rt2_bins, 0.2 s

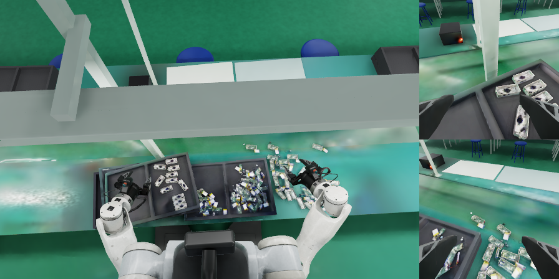R 357 -397 241, 76 32 -57, 38 -92 -2, 82. L 352 299 225, 77 -24 -60, -29 -96 1, 82. Camera 78 -1 1315, 37 -2 -93, -6 -100 0

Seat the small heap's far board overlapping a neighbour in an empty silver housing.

0 127 133 126 128 129 130 121 127 127 127 129 129 123 123
